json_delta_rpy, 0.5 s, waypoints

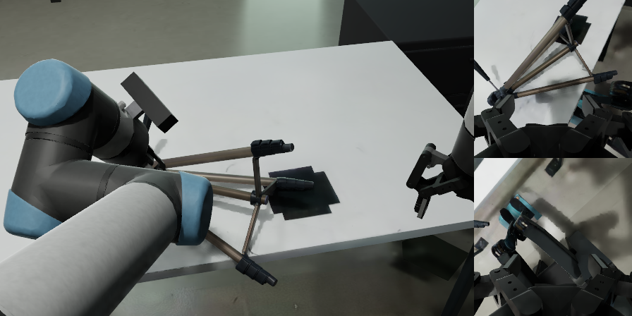R 331 -246 314, 2 1 -100, -67 -74 -2, 85. L 580 123 259, 46 -36 -81, -84 -48 -26, 85. Camera -65 107 804, 75 -13 -64, -17 -99 0

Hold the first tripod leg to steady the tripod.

{"right": {"position": {"x": -0.1, "y": 0.0, "z": -0.1}}, "left": {"position": {"x": 84.8, "y": -37.2, "z": -66.4}, "rotation": {"roll": 3.1, "pitch": -31.2, "yaw": -17.5}}}
